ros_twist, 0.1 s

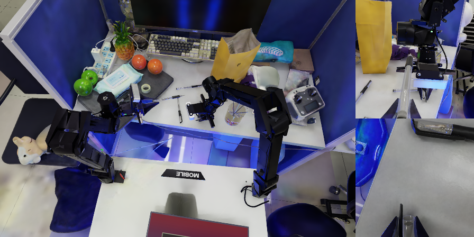R 303 -61 20, -9 32 -94, 94 33 2, 14. L 275 136 179, 33 -94 0, -94 -33 2, 8. Camera -176 14 894, 47 3 -88, 9 -100 1

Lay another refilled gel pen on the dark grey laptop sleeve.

right_twist: {linear: {x: -0.006, y: 0.000, z: 0.002}, angular: {x: 0.03, y: 0.00, z: 0.00}}
right_gripper: {position: 0.000}
left_twist: {linear: {x: -0.001, y: 0.000, z: -0.004}, angular: {x: 0.00, y: 0.00, z: 0.00}}
left_gripper: {position: 0.000}
